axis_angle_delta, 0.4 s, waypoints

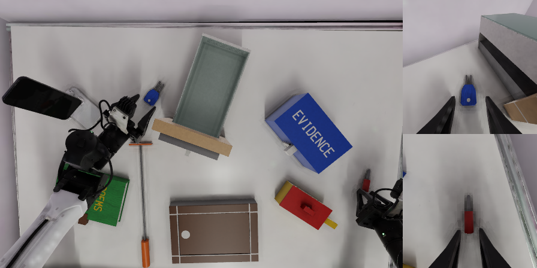R 322 -437 22, 46 -13 -88, -26 -97 0, 32. L 568 172 42, 73 -54 -43, -60 -80 -1, 50. Camera 537 8 599, -8 2 -100, 0 -100 -2

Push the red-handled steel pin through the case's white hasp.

right position: 1.2 -0.1 -0.4; rotation: 0.16 -0.99 0.00 1.6; gripper: 3.2
left position: 0.0 0.0 0.0; rotation: 0.58 0.09 -0.81 0.1; gripper: 5.0
